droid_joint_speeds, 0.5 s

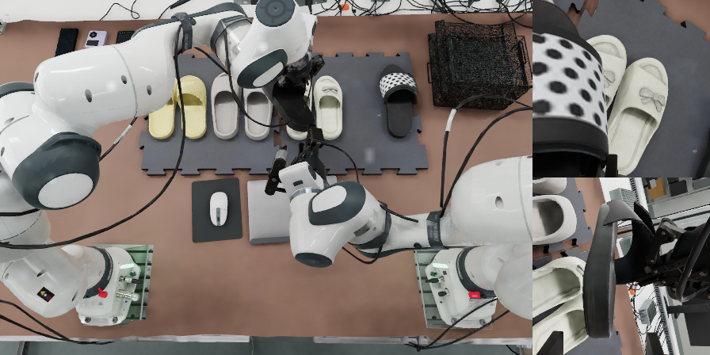R joints 46 2 34 -134 -80 111 56, 319 -66 295, 92 -5 -40, 38 -26 89, 65. L joints -37 28 -16 -89 12 136 -81, 499 -68 274, 24 -25 -94, 33 -89 32, 8. Camera -44 24 1036, 32 2 -95, 0 -100 -2

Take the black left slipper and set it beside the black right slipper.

[0.00, -0.02, 0.00, -0.01, 0.00, 0.01, 0.00, 0.26, 0.01, -0.01, 0.00, -0.01, 0.00, 0.01, 0.01, 1.00]
